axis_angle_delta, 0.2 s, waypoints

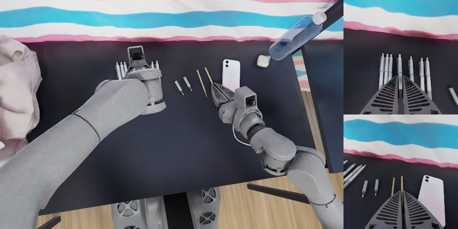R 485 -170 33, 76 16 -63, 20 -98 0, 4. L 534 104 36, 41 3 -91, 8 -100 1, 9. Base. Camera 259 126 779, 18 -17 -97, -13 -98 14

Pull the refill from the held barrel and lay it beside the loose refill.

right position: 0.3 0.0 -0.3; rotation: 0.07 -1.00 0.00 0.3; gripper: 0.0
left position: -0.5 0.2 -1.3; rotation: 0.75 0.62 -0.25 1.0; gripper: 0.0
base: 0.0 0.0 0.0
